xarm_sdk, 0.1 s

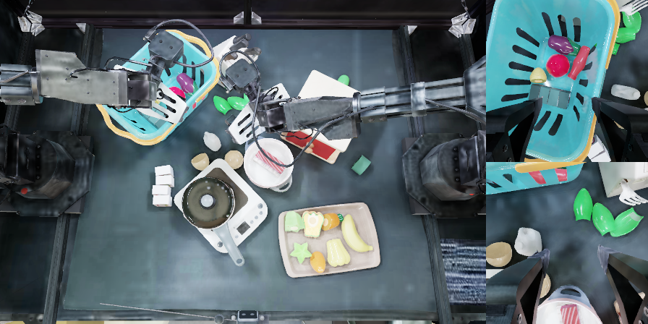R 119 21 103, 38 45 -81, 69 -72 -7, 49. L 127 181 155, 40 -8 -91, -46 -88 -13, 58. Camera -187 16 799, 27 -1 -96, 0 -100 1
right.set_servo_cartesian([118.7, 20.6, 102.8, -174.7, -35.3, 40.8])
right.set_gripper_position(675)
left.set_servo_cartesian([127.4, 180.8, 154.7, -172.0, -22.5, -31.0])
left.set_gripper_position(791)

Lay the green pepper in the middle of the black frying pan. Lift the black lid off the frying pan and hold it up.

right.set_servo_cartesian([126.1, 29.9, 108.7, -178.2, -33.0, 34.2])
right.set_gripper_position(607)
left.set_servo_cartesian([91.3, 172.0, 159.1, -176.0, -18.3, -20.0])
left.set_gripper_position(787)
